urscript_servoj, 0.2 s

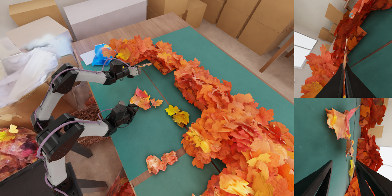R joints 15 119 54 35 0 -83, 498 -35 66, 83 23 -50, 51 2 86, 49. L joints 3 142 99 30 -4 57, 682 214 136, 97 11 -23, -14 -54 -83, 2. Camera 323 -406 838, 31 44 -84, 81 -58 0
servoj([0.2688, 2.0743, 0.9476, 0.6026, -0.0055, -1.4525]) # right
rq_move(116) # right
servoj([0.0437, 2.4813, 1.7245, 0.5202, -0.0631, 1.0022]) # left
rq_move(250) # left

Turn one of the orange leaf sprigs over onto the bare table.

servoj([0.2666, 2.0863, 0.9709, 0.6077, 0.0192, -1.4321]) # right
rq_move(119) # right
servoj([0.0619, 2.5114, 1.7250, 0.5557, -0.0038, 1.5046]) # left
rq_move(255) # left
